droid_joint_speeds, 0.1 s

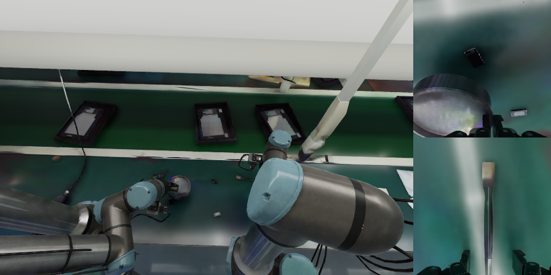R joints 72 -86 136 -139 -90 83, 406 -295 22, 0 0 -100, 98 -18 0, 53. L joints 19 -111 158 -154 -61 -58, 341 132 78, 55 -7 -83, 14 99 0, 7. Camera -84 -26 935, 62 0 -78, 2 -100 2

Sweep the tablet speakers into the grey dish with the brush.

[0.00, 0.00, 0.00, 0.00, 0.00, 0.00, 0.40, 0.00, 0.00, 0.00, 0.00, 0.00, 0.00, 1.00]
